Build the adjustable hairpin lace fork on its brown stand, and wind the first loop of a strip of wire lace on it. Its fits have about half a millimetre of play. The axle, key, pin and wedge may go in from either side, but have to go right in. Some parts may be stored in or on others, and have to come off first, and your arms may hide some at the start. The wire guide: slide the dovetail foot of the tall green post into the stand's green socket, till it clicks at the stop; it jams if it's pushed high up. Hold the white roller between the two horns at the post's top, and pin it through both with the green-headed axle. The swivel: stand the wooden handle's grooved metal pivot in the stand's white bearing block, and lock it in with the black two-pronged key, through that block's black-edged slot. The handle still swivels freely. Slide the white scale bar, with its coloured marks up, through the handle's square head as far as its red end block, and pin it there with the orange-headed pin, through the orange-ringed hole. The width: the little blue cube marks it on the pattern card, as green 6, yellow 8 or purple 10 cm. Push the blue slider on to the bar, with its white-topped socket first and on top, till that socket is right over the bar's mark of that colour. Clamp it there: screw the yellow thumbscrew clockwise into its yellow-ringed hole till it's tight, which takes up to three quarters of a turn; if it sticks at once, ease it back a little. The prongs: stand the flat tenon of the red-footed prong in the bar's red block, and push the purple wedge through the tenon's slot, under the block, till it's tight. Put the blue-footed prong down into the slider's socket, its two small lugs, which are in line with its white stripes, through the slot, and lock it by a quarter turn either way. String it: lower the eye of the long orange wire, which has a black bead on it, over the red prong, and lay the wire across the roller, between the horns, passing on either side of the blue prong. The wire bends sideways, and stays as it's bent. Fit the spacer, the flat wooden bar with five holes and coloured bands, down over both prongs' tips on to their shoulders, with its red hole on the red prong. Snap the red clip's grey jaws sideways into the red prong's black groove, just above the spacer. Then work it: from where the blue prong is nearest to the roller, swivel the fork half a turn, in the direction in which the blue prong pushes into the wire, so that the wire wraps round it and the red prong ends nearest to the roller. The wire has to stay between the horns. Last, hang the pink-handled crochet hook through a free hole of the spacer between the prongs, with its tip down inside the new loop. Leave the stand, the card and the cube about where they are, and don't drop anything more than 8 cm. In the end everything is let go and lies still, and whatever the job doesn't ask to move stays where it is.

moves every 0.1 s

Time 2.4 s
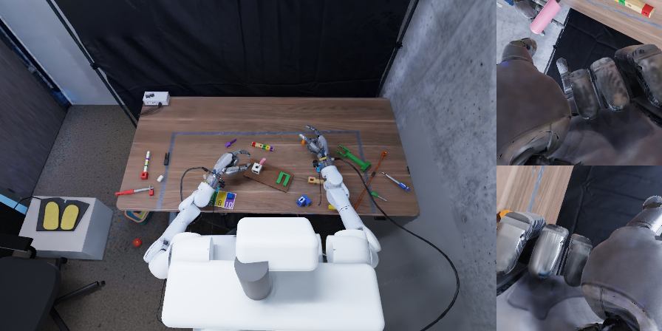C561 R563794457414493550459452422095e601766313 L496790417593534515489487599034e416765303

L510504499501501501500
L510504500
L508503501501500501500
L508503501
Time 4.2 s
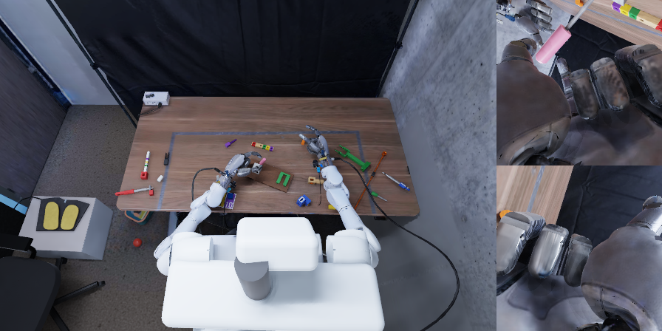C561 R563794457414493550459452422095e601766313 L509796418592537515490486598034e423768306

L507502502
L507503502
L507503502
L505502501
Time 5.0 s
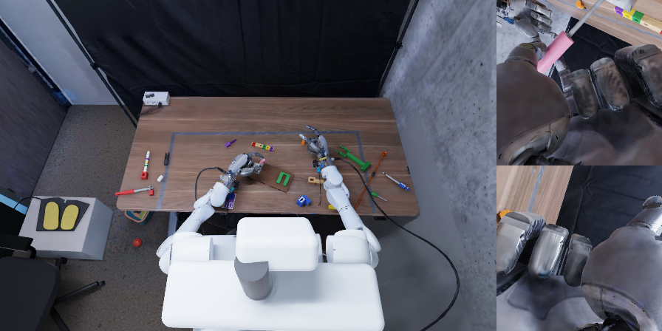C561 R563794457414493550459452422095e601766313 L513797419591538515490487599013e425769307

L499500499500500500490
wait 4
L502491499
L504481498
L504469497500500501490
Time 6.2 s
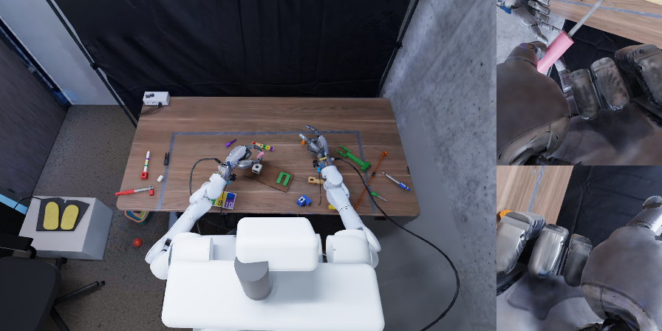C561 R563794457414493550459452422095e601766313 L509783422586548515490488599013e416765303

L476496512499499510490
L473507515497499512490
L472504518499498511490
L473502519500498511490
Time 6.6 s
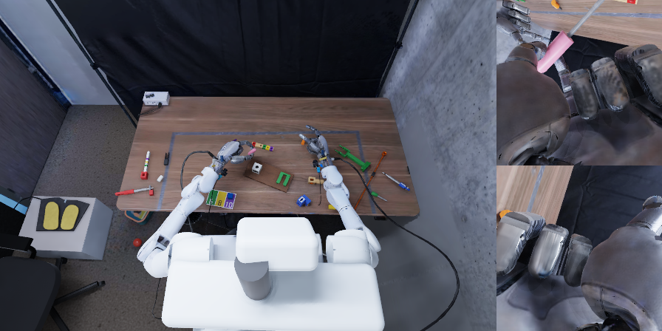C561 R563794457414493550459452422095e601766313 L500785427578561514490490599013e411761304

L472507518498498513490
L474506517499498511490
L474505518499498511490
L472510519498498513490
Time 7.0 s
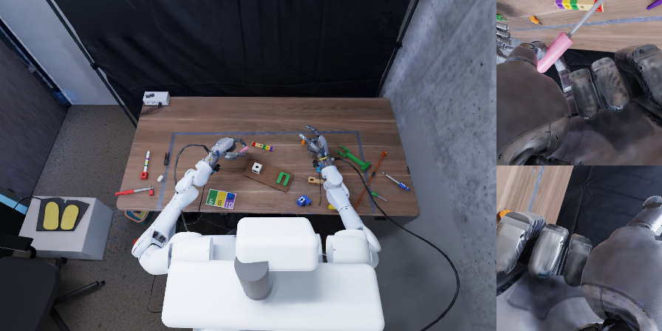C561 R563794457414493550459452422095e601766313 L491789432569571514489491599013e407757307

L473508518499498512490
L474508518499498511490
L472512519498498512490
L475510517498498511490
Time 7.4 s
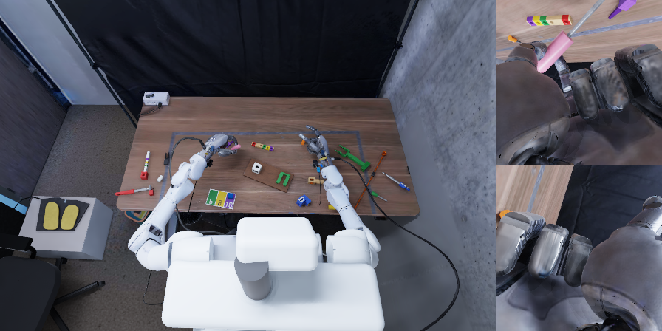C561 R563794457414493550459452422095e601766313 L479794439554583513488492599013e404753312

L475509518498498512490
L473511519498498513490
L475510518499498511490
L475509518499498511490
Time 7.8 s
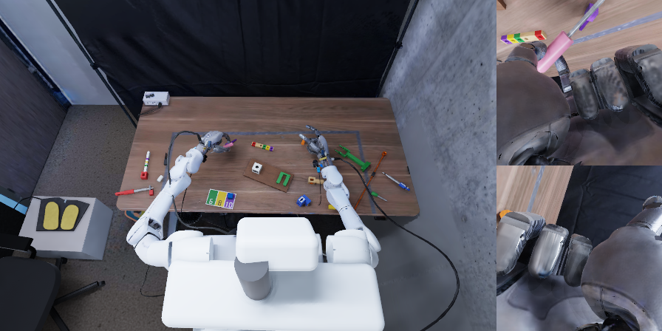C561 R563794457414493550459452422095e601766313 L470800445539591512487493599013e403750317

L473513518498498512490
L476510517498498511490
L476510518498498511490
L474512519498498512490
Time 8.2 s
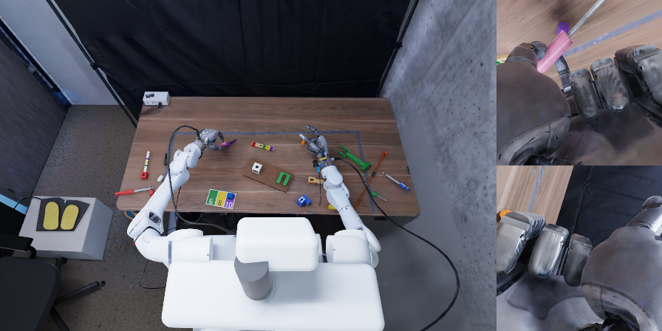C561 R563794457414493550459452422095e601766313 L460806450523597509486494599013e404748323

L477511518498498510490
L480511518499498510490
L478514519498498512490
L481512516498498510490
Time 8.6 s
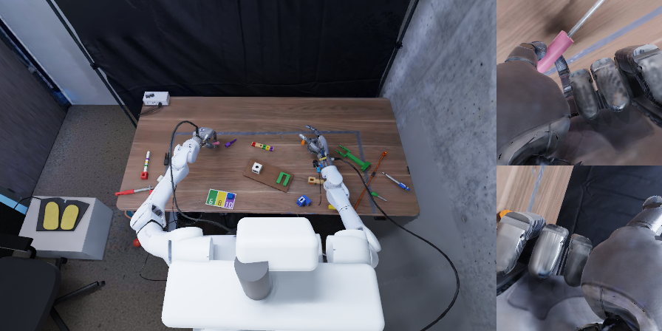C561 R563794457414493550459452422095e601766313 L450812456507600506484495599013e406746329

L482511517499498510490
L483513516499498510490
L485513513498499509490
L491508511499499506490
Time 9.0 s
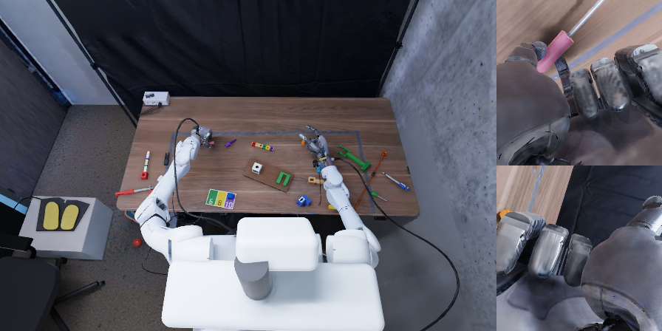C561 R563794457414493550459452422095e601766313 L443818460493600504482495598013e409745334

L495507509499499504490
L497509506499500503490
L498509504500500503490
L499507504
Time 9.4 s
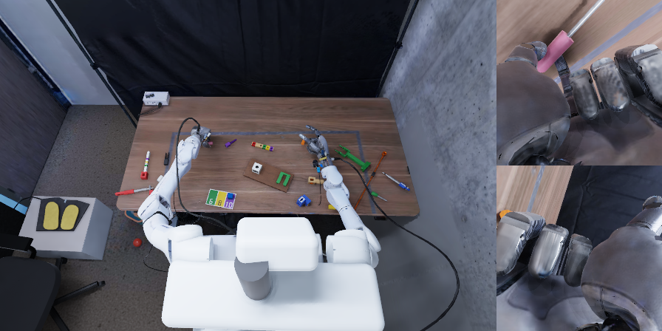C561 R563794457414493550459452422095e601766313 L440822462488599503482495598013e411745337

L500506504500500502490
L499506504
L500505504500500502490
L499505504500499502490
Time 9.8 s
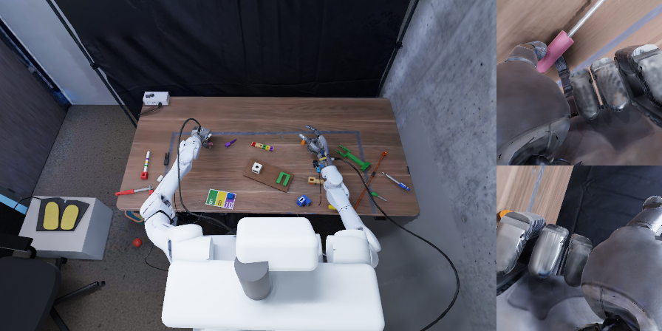C561 R563794457414493550459452422095e601766313 L439825463485599502482495598013e413746338

L500503503
L501501502
L501499502
L502499502
L502499502
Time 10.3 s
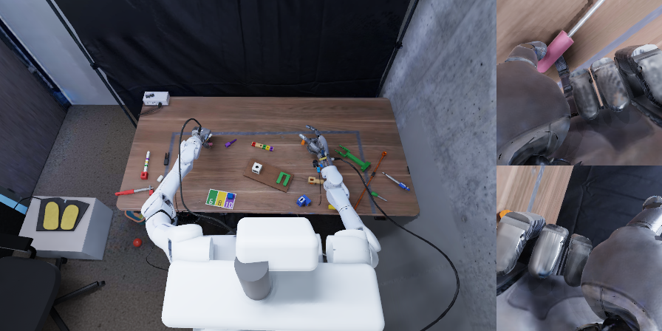C561 R563794457414493550459452422095e601766313 L439825463485599502481495598013e414746339

hold
hold
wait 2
L500502500
L500504500
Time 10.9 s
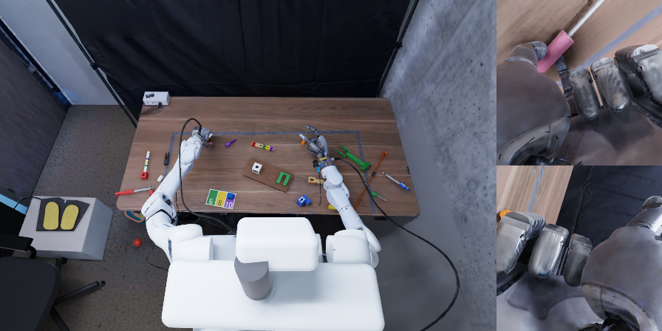C561 R563794457414493550459452422095e601766313 L439825464485599502481495598013e414746339

L501505500
L502505501499500501490
L502505501
L502506500
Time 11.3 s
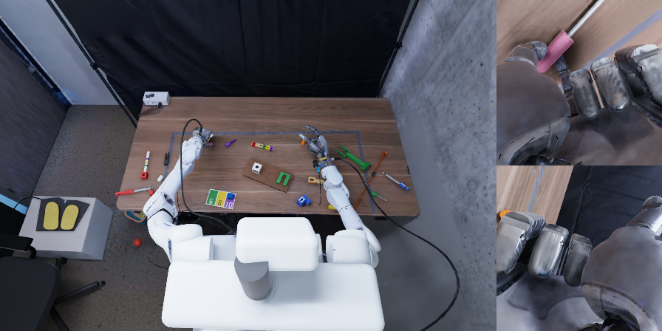C561 R563794457414493550459452422095e601766313 L440827464484599502481495598013e415746340

L501504500
L501502499
hold
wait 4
R510500494500500499500 L501500499500500500520
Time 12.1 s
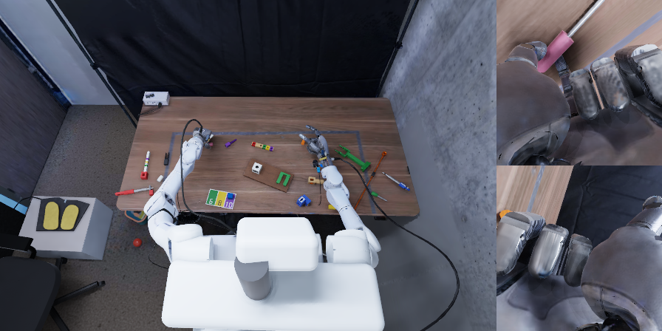C561 R563794457413494550459452422095e602766312 L440828464484599502481495598013e415746340

R519500488500499498500 L500499499500500500520
R521500485498497490460 L495488498500500499514
R515498484497495484460 L491477495
R509495486498495484475 L494468491502498497500
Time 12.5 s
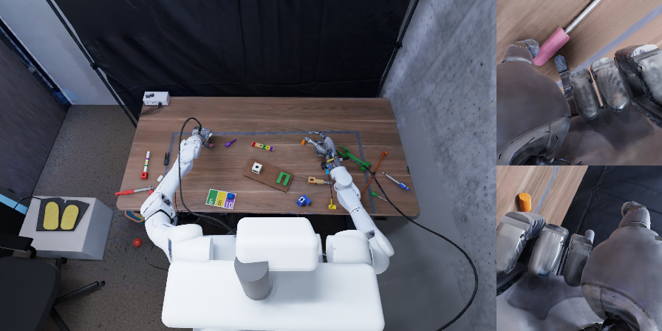C561 R570793451411508546456457422050e611762307 L440822463486599502481496598026e412745338

R505496487498496486491 L500466487503497494500
R503499487498496487500 L504472482503499493500
R504498488498496488500 L506476479502499494500
R504499488498496488500 L509477477502498494500
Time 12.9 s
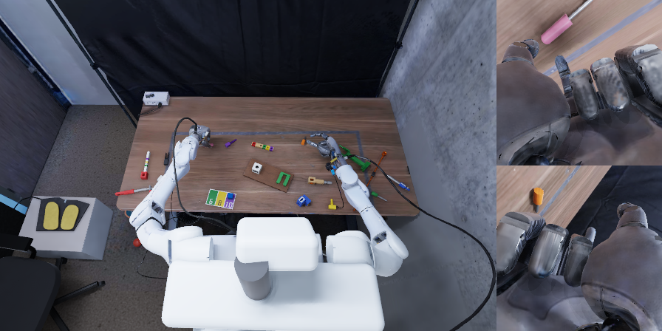C561 R572793447412526540453463420042e619755304 L443810456496600506478494597026e405744329

R504499488498496487500 L513478476502498493500
R503500487498496487500 L514481474502498493500
R503500487498496487500 L514482473502498493500
R502501488498496488500 L516483473502499493500
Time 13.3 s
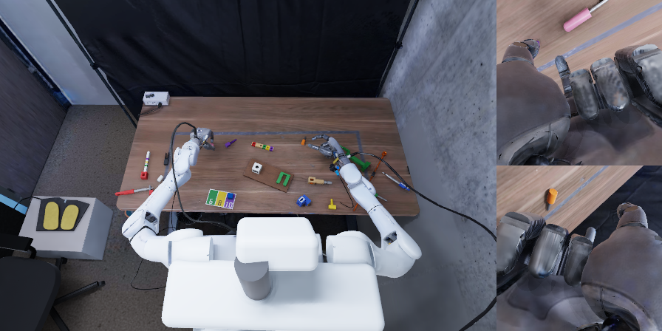C561 R573793442416543534451469419042e626748302 L450801447507599509475493597026e400745320

R502501488498496488500 L516484472502499493500
R503501488498496487500 L516485471503498493500
R503501488498496487500 L517486471502498494500
R502501488498495487500 L519491469502498493500
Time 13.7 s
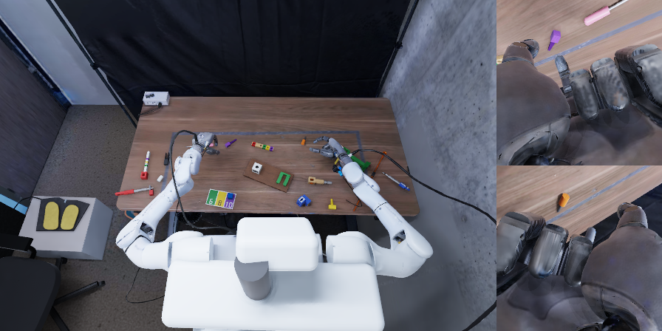C561 R575794437424558528450475417042e631741301 L457794437516598513472492596026e397745311

R502502488498495487500 L520492469502499493500
R502502488498496488500 L519496469501499493500
R502503486497495486500 L511500481501499496500
R503504483497494482500 L502502492
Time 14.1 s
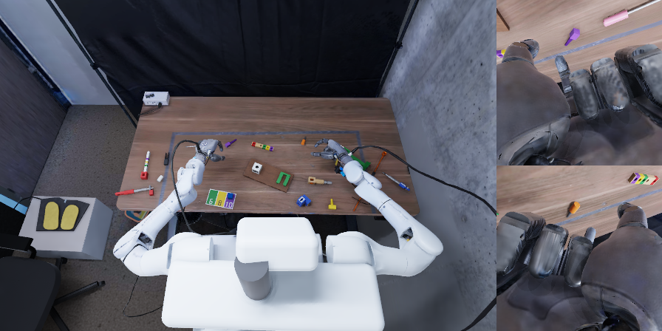C561 R577795432436574521451482414042e635733302 L463792428523596515470492595026e396746304

R503503483497494481500 L499501498
R501504482497493482500e504490499 L499498501
R500505482497493482500e502495499 L499498501
R501504483497494482500 L499498501
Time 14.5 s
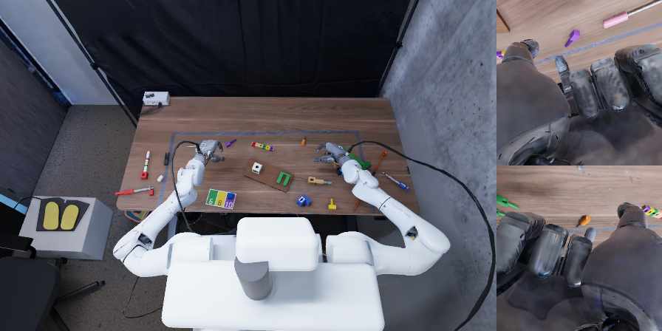C561 R578798426454588514455490411042e637728302 L463793428523596515470492595026e396746303

R501505483497494482500
R501505483497494482500e500497505
R501507483496494481500e499503505
R499507483496494482500
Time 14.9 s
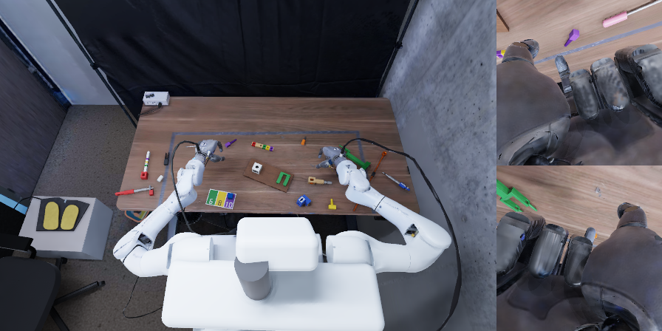C561 R581800419483598506461499408042e637726305 L463792428523596516470492595027e396746303

R498507484497493483500
R499508484497493483500
R500510483496494482500e495512509
R499511483496494482500e493517509
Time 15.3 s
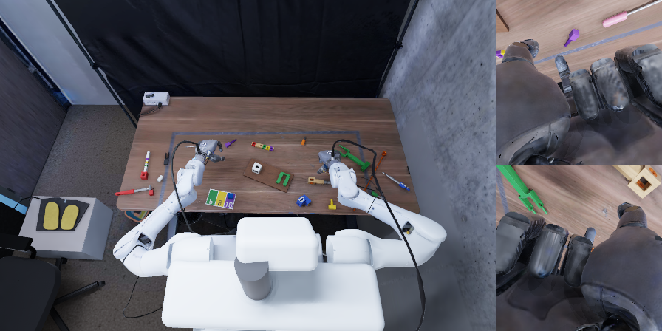C561 R582803413509600501470504405042e636728309 L463792428523596516470492595027e396746303

R498513483496494483500
R500514484496494483500
R499515485496494483500
R499515487496495485500
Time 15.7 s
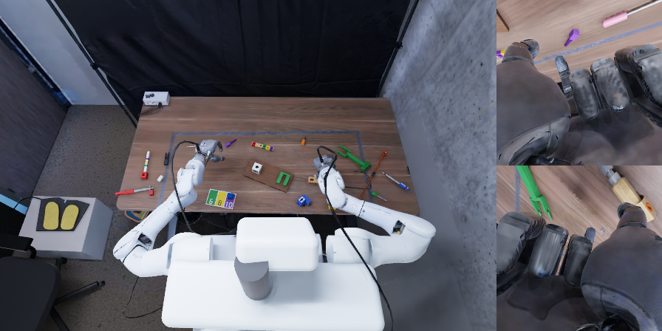C561 R583807407534594499479506402042e633734312 L463792428523596516470492595027e396746303

R499512491497496489500
R499510495498498493500
R499509498498499496500
R499509498499499496500
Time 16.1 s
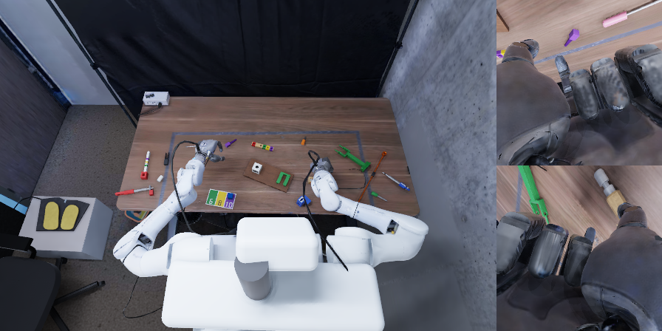C561 R583811405543590498483506402042e630738314 L463792428523596516470492595027e396746303

R501507499500498496500
R499509497499498496500
R500508498499499496500
R499506499
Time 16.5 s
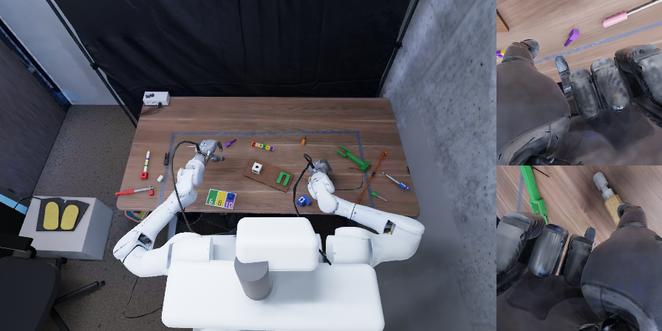C561 R583814405548588498485506401042e629740315 L463792428523596516470492595027e396746303

R500502500
hold
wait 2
R499510501500500500495
R498518501500500500495
